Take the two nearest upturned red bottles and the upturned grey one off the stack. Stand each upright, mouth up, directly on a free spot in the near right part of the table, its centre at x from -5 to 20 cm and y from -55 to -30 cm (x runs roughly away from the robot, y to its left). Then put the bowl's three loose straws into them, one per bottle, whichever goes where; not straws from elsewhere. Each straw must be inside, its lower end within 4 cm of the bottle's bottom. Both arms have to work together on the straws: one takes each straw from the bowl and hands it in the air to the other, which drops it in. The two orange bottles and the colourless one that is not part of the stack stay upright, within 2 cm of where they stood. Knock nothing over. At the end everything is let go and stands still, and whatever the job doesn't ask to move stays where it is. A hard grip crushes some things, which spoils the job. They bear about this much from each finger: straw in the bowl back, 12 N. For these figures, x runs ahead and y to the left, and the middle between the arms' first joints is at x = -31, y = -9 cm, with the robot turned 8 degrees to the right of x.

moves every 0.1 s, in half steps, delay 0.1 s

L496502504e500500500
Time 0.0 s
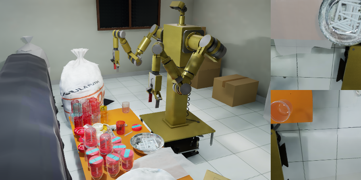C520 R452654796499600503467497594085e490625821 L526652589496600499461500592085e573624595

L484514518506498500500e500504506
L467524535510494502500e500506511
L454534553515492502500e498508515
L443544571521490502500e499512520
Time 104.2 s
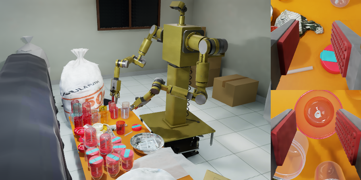C520 R451711742490598486434504575039e494629822 L496702672460571557581499559032e607648614

L594618340460488466500e529500484
L604586342463488469500e528498483
L639590293451482461500e535496479
L616564336460484469500e529496484
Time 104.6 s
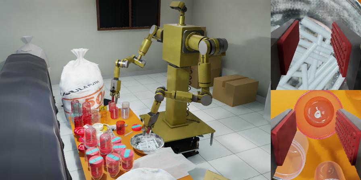C520 R451711742490598486434504575039e494629822 L522731630481596522573499568032e614647610

L545520437485494487500e509498495
L509502489
hold
hold
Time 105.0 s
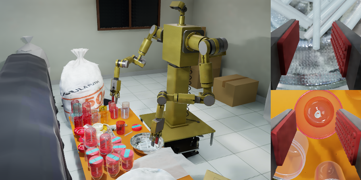C520 R451711742490598486434504575039e494629822 L533736615490599509569500572032e617647608

hold
L503508494495498494489
L509514492489498488489
L507516493488500487492
L506516495486500488500
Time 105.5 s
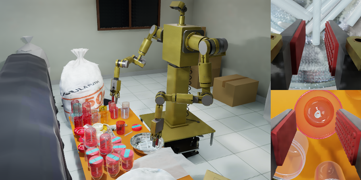C520 R451711742490598486434504575039e494629822 L534738614496600505569500573019e613647610

L502518496486500488500
L501520499488500487500
L499514499493500493500
L497508500
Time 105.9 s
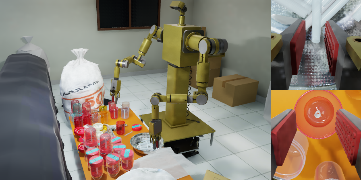C520 R451711742490598486434504575039e494629822 L535742613505600496568500573019e607647612

L500506500
hold
L500502500500500500490
L500500500500500500489
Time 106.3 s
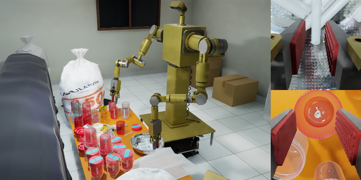C520 R451711742490598486434504575039e494629822 L535743613505600495568500573019e606647613

L500500500500500500492
hold
hold
hold
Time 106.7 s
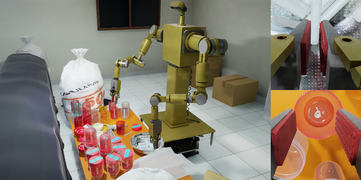C520 R451711742490598486434504575039e494629822 L535743613505600495568500573009e605647613

L503496497496500496500
L506492495492500491500
L503488494492500491500
L503488494492500491500
L503482497495500494500
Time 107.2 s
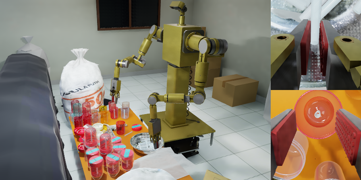C520 R451711742490598486434504575039e494629822 L536742612511599490568500573009e602646614

L500474500
L497472500
L497474500
L499474501
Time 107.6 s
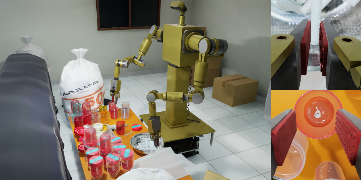C520 R451711742490598486434504575039e494629822 L537737612513598488568499573009e600646614

L499472501
L500484500
L500496500
hold
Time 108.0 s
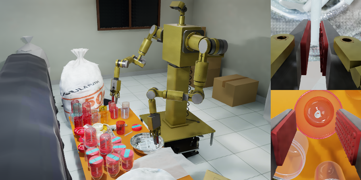C520 R451711742490598486434504575039e494629821 L536732612513599489568500573009e600646614

hold
R511476476494504497500e497498494
R543412420477508486500e491490487
R578336369459508476500e484484480
R601292361452504471500e481480474
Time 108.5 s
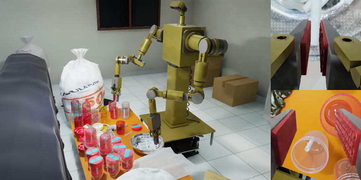C520 R457698731497597475439518577039e493628820 L536732612513599489568500573009e600646614

R599300392457498474500e483480475
R570362441474496483500e489486483
R526444478490498495500e495494491
R503488494
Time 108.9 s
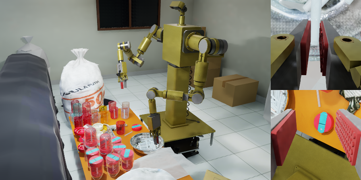C520 R475664712512587452443546569039e490625816 L536732612513599489568500573009e600646614

hold
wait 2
L488502514504502504500e499500501
L458502558516506512500e495500507
L422498613530512521500e490500512
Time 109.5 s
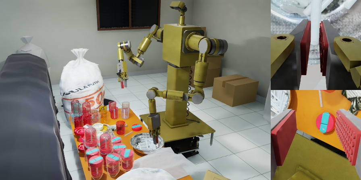C520 R475664712512587451443546568039e490625815 L534733614510599491569499572009e600646614

L393484658543516532500e487500518
L372456694551516540500e486502523
L365424714555516545500e485500525
L368392717556514546500e482500525
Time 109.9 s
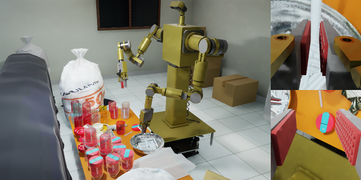C520 R475664712512587451443546568039e490625815 L510727650486596524577496563009e598646618

L378364702556510546500e482498525
L395350675552508542500e483498523
L419358637544504536500e484498521
L442384597533500527500e489498515
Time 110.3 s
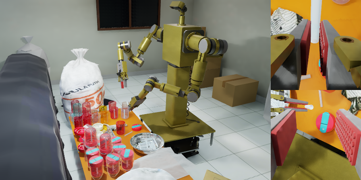C520 R475664712512587451443546568039e490625815 L486698690461570560583498556009e594646623

L468430554519500515500e493498510
L489472521507502505500e496498504
L500494503
L500498500
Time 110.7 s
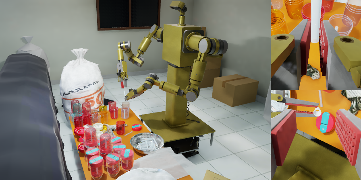C520 R475664712512587451443546568039e490625815 L480685701455558568583499555009e593646624

hold
hold
L498490504
L500480508
L500474511
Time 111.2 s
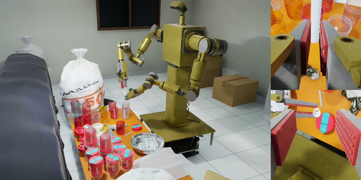C520 R475664712512587451443546568039e490625815 L480684701455558568583499555009e593646625

L498476513
L497476514e489494485
L497476514e487494480
L497486506
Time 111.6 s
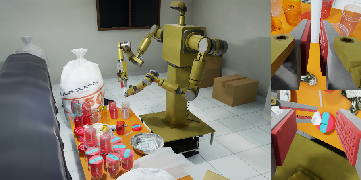C520 R475664712512587451443546568039e490625815 L479679705455557569583499555009e591645625

L499496501
hold
hold
hold
R500500500500500500480
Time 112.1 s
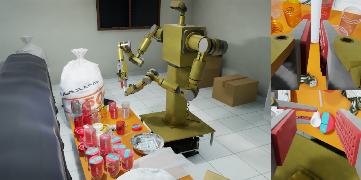C520 R475664712512587451443546568039e490625815 L479677705455557569583499555009e590645624

R500500500500500500480
R500500500500500500487
hold
R500500500500500500493
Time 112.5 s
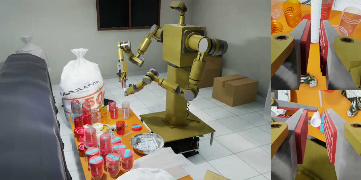C520 R475664712512587451443546568017e490625815 L479677705455557569583499555009e590645623

R500500500500500500491
R500502500500500500494 Le499498487
Le499498487
hold
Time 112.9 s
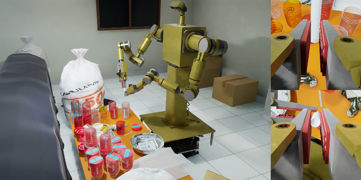C520 R475664712512587452443546569009e490625815 L479677705455557569583499555009e589644623

hold
L501498501500500500524
L501498499500500500524
R497490506 L506494492500500500518
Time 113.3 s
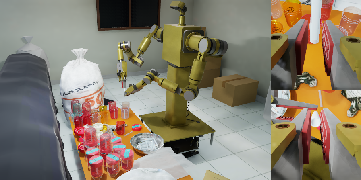C520 R475664712512587452443546569009e490624815 L479677705455557569583500555021e589644622

R494480508 L509486486
R494476508 L511484482
R494476508 L511484482e508498476
R493476510 L512484484
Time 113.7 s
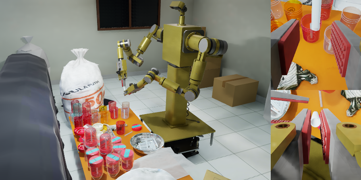C520 R474660713512587452443546568009e488623816 L481674702455557568583500555031e590644620

R493476510 L512486484
R497486506 L506490489
R499496501 L502496496
hold
